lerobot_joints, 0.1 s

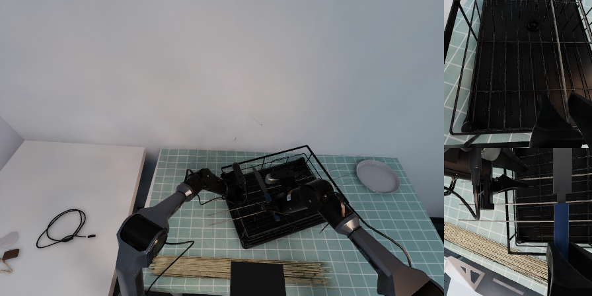R joints 33 86 -76 9 64 12, 282 -96 226, 23 30 -93, 30 -93 -22, 15. L joints -23 108 -79 -46 43 74, 377 3 130, 19 -64 -75, -95 -32 3, 25. Camera -50 53 925, 63 4 -77, 6 -100 0
{"right_j1.pos": 33.4, "right_j2.pos": 85.7, "right_j3.pos": -76.1, "right_j4.pos": 9.2, "right_j5.pos": 64.4, "right_j6.pos": 12.4, "right_grip.pos": 15, "left_j1.pos": -23.5, "left_j2.pos": 108.1, "left_j3.pos": -79.4, "left_j4.pos": -46.5, "left_j5.pos": 42.6, "left_j6.pos": 74.2, "left_grip.pos": 26}

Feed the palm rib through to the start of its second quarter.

{"right_j1.pos": 33.4, "right_j2.pos": 85.7, "right_j3.pos": -76.1, "right_j4.pos": 9.2, "right_j5.pos": 64.4, "right_j6.pos": 12.4, "right_grip.pos": 0, "left_j1.pos": -24.2, "left_j2.pos": 107.7, "left_j3.pos": -79.6, "left_j4.pos": -46.1, "left_j5.pos": 41.9, "left_j6.pos": 73.8, "left_grip.pos": 19}
